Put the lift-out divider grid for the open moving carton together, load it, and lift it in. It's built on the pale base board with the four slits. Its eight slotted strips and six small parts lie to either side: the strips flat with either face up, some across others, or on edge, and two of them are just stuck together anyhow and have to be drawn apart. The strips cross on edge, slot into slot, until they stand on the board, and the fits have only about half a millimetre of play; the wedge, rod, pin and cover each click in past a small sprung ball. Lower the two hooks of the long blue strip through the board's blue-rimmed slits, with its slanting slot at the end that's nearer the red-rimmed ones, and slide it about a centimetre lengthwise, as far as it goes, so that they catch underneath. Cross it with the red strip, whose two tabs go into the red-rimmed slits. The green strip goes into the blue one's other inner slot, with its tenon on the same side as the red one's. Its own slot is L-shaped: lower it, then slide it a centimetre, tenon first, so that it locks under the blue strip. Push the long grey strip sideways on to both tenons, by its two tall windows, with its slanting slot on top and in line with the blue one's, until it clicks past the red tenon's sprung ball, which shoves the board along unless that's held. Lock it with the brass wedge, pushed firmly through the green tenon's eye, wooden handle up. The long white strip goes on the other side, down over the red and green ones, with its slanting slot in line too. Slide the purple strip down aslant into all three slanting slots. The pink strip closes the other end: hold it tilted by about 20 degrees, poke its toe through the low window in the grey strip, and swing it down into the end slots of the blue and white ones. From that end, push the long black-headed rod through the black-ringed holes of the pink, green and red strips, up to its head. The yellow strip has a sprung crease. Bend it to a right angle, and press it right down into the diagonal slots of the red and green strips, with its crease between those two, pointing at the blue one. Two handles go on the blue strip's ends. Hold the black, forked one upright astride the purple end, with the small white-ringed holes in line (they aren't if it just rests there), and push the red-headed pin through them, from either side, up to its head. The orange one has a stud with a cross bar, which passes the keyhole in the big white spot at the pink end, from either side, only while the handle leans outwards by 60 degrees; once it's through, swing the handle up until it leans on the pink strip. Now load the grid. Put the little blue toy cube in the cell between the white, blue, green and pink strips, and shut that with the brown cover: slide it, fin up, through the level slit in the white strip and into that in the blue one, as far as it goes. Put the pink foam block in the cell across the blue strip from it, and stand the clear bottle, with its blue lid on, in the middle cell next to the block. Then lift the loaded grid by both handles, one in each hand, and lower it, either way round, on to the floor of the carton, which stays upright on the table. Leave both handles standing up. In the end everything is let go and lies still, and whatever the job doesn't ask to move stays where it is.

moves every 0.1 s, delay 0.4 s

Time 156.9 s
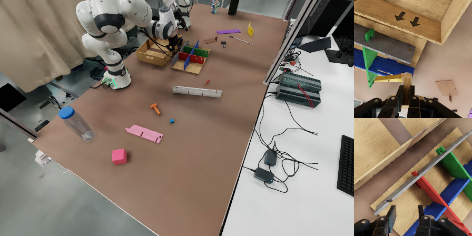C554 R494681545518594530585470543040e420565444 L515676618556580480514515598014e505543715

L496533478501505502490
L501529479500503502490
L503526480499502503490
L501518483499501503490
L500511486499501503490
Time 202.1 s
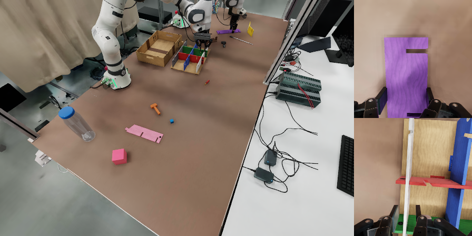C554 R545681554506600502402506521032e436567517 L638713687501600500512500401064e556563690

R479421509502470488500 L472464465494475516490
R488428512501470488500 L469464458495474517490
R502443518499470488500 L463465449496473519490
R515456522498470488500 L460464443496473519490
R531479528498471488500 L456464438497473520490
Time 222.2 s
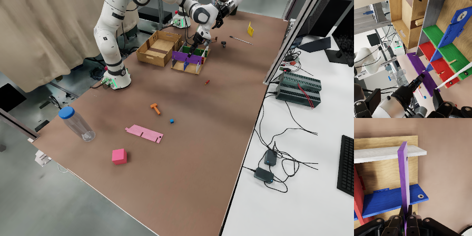C554 R517686534456588482466466412007e445572513 L559652591426539446550586494084e537553690

R500506499
R499510497
R499513496
R499514495
R498514495
R498510495
R498506496
R498503497
R498501497
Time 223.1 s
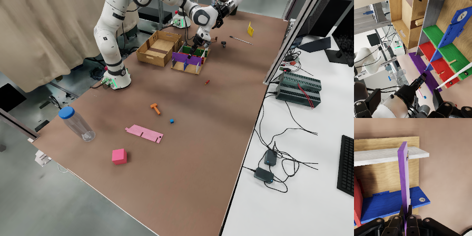C554 R517690533456588482467465412007e445574514 L559652591426539446550586494084e537553690

R498501498
R498501498
R498501498
R498500498
R498500498
R498500499
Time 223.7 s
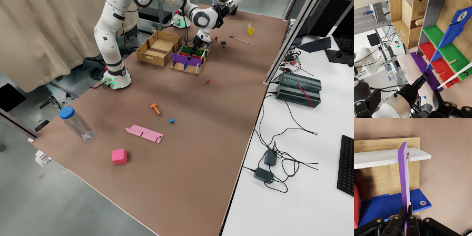C554 R517691533456588482467465412007e446574514 L559652591426539446550586494084e537553690

hold
R499498502
R499497503
R499497503
R500497502
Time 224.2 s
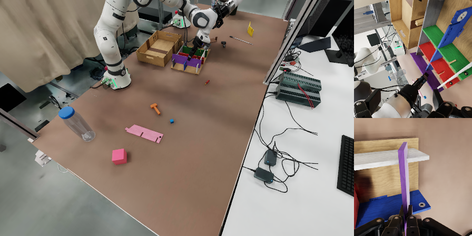C554 R517692532457588482466466412007e446574513 L559652591426539446550586494084e537553690

R500498501
hold
R499499501
R499500501
hold
R499501501
R499502501
R499503501
R499503501
R499503501500499501493
R499504501
R499504500
R499504500
R499504499
R499505498
R499506498
R499507497
R500506498
R500505498
R501504498
R501504499
R501504499
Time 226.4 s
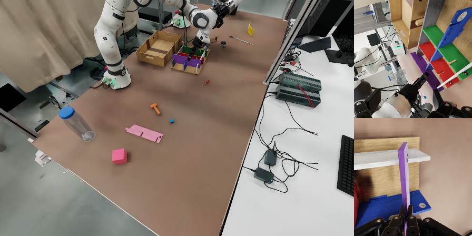C554 R517693532456588483467466412007e446574513 L559652591426539446550586494084e537553690

R501504499
R501504499
R501503499
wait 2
R502498501
R502497501
R502497501
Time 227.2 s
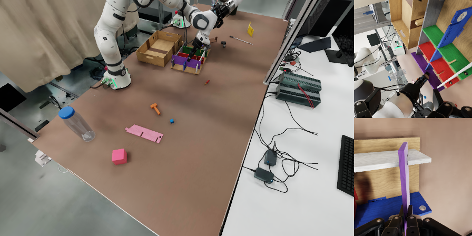C554 R516694531456588482467466412007e446574513 L559652591426539445550586494084e537553690

R501498501500501499493
R500499500
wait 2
R499504499
R499509497
R498513496
R497517495
R497516495
R498514495
R498510496
R499507497
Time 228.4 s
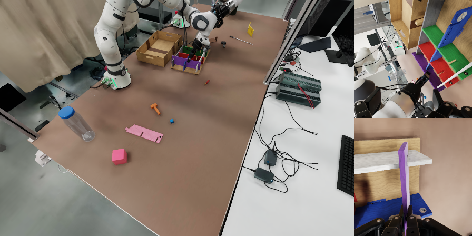C554 R516696531456588482467466412007e447575513 L559652591426539445550586494084e537553690

R499504498
R499503498
R499503498
R499503498
R499503499
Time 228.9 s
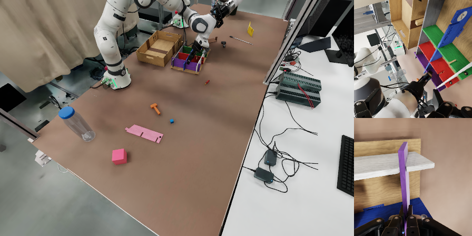C554 R516699530456588482467466412007e447575513 L559652591426539445550586494084e537553690

R499502499
R499502499
R499502499
R499502499
R499502499
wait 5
R500501499500500500519
R500501499500500500519
R500501499500500500519
R500498501500500500510
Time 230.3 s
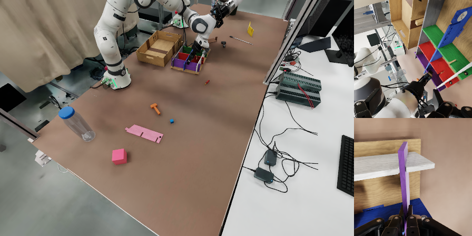C554 R516700530456588482467466412007e447576513 L559652591426539445550586494084e537553690

R502496503
R502495504
R502495504
R502495504
R501495503
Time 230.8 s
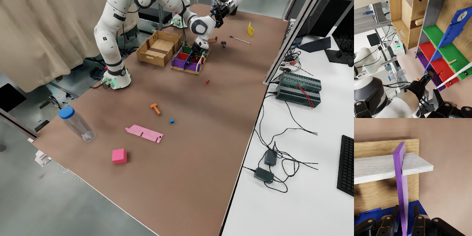C554 R515701529456588482466466412026e447576513 L559652591426539445550586494084e537553690

R499496502
R498497501
R497498500
R505483502500500501540
R513467505500500501540
R508457487501500497540
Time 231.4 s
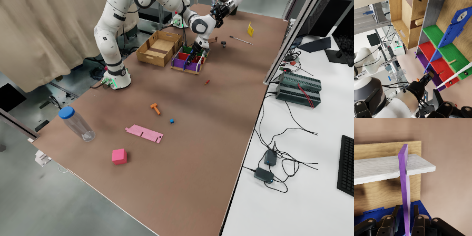C554 R516700530457589483466466412026e447575513 L559652591426539445550586494084e537553690

R500455466503499493540
R482463440503499492535
R467473422504499491526
R456483414503499491518
R449489413503498491509
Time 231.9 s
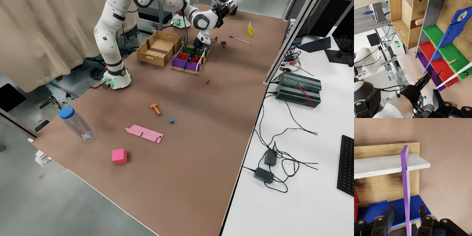C554 R519692530458589483466467412049e445573512 L559652591426539445550586494084e537553690

R448492415503497492500
R450494417503497492500
R457495416503497492500
R464496415503497492500
R471498414502497492500
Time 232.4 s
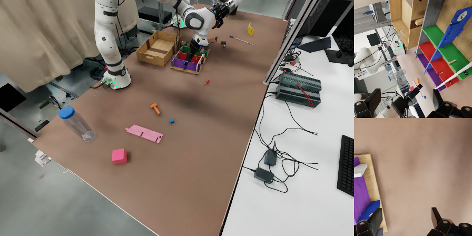C554 R509682499466593487463474411080e430557499 L559652591426539445550586494084e537553690

R476499414502497492500
R477500414501497492500
R477501414501497493500
R473502416501497493500
R471503417501497494500
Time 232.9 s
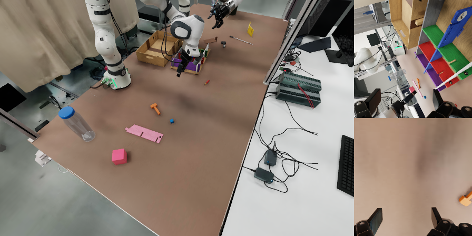C554 R498680465473596491461481410080e418549488 L559652591426539445550586494084e537553690

R465504418500497494500
R462504420500497494500
R457505423500496494500
R453505426500496494500
R448506430500497494500
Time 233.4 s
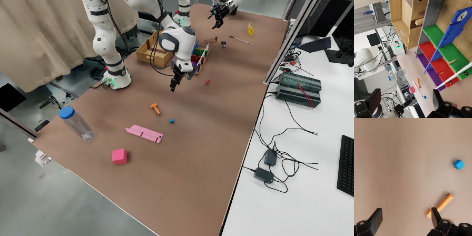C554 R488680432480598494460487409080e413548480 L559652591426539445550586494084e537553690

R446508433501497493500
R442510438502498492500
R440513441502498492500
R437518445502498491500
R435524448501497491500
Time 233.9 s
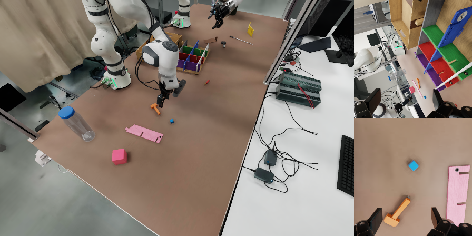C554 R472682405485599495461489408080e410548474 L559652591426539445550586494084e537553690

R447538459500498492500
R458551468500498494500
R477543480499498498500
R489532488
R498518491498498502500
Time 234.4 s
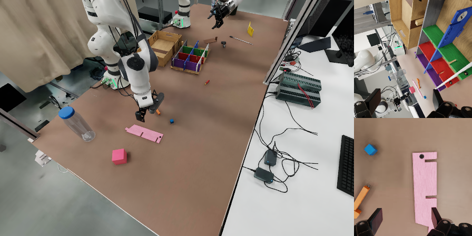C554 R449685384496600500462499408080e407548468 L559652591426539445550586494084e537553690

R503508491497499500500
R502503490
R500503490
R498503493
R498503495
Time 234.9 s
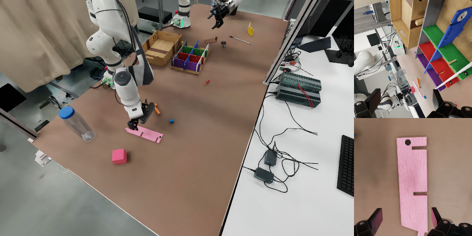C554 R440697380499600502463502407080e414552463 L559652591426539445550586494084e537553690

R499503498
R500502499
hold
hold
hold
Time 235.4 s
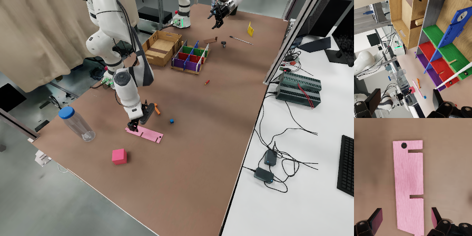C554 R440697378500600500463500407080e414552462 L559652591426539445550586494084e537553690

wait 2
R500516500
R501533500
R499542500
R497545499
R498538497
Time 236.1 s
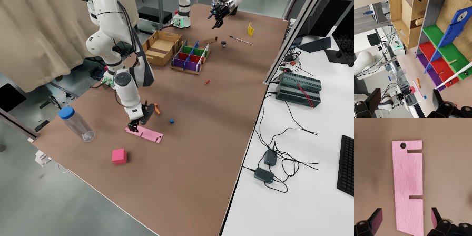C554 R441698377500600499463499407080e416553461 L559652591426539445550586494084e537553690

R499529496
R501519495
R501512496
R501506497
R501502497
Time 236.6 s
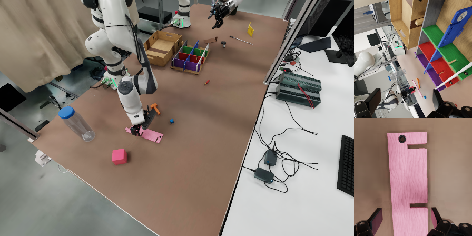C554 R440712378500600500463500407080e422559456 L559652591426539445550586494084e537553690

R501500498
R501499498
R501499499
hold
R501499499500500500460 L499498497495502492460
